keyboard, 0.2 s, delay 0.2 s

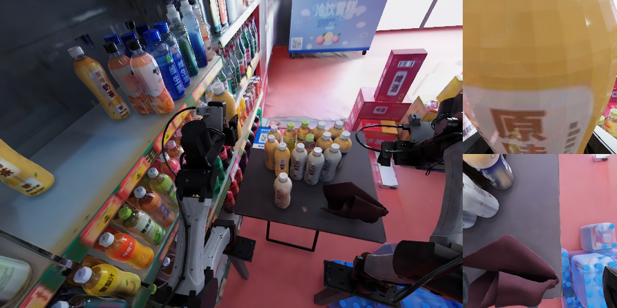R 428 492 349, 12 88 45, 96 1 -27, 98. L -68 350 470, 31 2 95, 95 1 -31, 58. Camera 799, -11 74 67, 99 15 0

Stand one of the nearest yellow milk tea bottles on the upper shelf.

L> a19 r43 s6 i1 q4 x19
